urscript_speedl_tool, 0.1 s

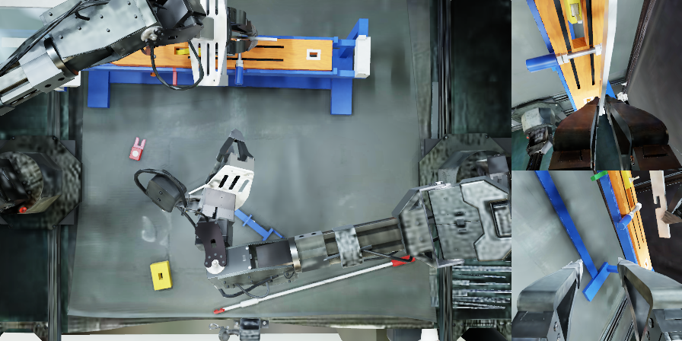R -40 622 57, 1 55 83, 36 -78 51, 34. L -7 593 221, 50 84 21, 2 -26 97, 3. Camera 839, 0 100 2, 100 0 0

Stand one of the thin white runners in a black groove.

speedl(in_tool([0.023, 0.003, 0.035, -0.40, 0.19, 0.58]), a=5) # right
rq_move(113) # right
speedl(in_tool([0.000, 0.000, 0.000, 0.00, 0.00, 0.00]), a=5) # left
rq_move(255) # left
